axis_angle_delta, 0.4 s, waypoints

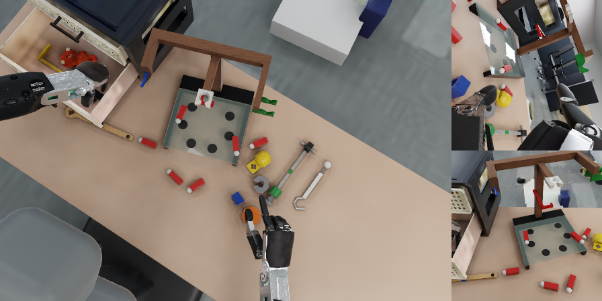R 340 -271 145, 76 62 -20, 40 -20 89, 69, tips 22 -3 163, 10 81 151, -2 34 79, -16 33 80, -26 24 71. L 461 224 47, -2 18 -98, 98 -17 -6, 25, tips -23 25 160, -10 59 148, 2 34 81, 17 32 80, 27 23 72. Camera 226 -231 1097, 21 8 -97, 39 -92 1

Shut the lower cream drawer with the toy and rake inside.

right position: 0.0 0.0 0.0; rotation: -0.64 -0.68 0.35 0.1; gripper: 7.3; thumb: 0.0 0.0 0.0; index: 0.0 0.0 0.0
left position: -1.5 0.3 9.5; rotation: -0.28 -0.95 0.11 16.9; gripper: 3.1; thumb: 0.0 0.0 0.0; index: 0.0 0.0 0.0
